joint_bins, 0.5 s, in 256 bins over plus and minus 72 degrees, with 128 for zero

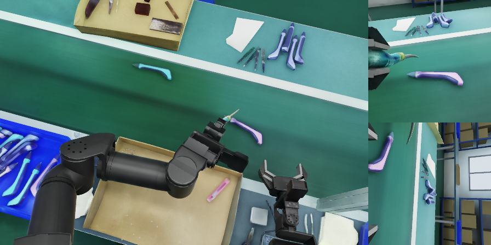R joints 18 -9 1 -107 -9 10 5, 462 -223 119, 95 16 -26, 16 -99 -2, 107. L joints -57 26 -90 -110 -29 70 -34, 506 0 165, 70 -19 -69, -67 17 -72, 28. Camera 155 24 1108, 33 9 -94, 27 -96 0

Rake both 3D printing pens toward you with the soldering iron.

128 128 128 128 128 128 128 255 128 136 135 129 133 126 127 0
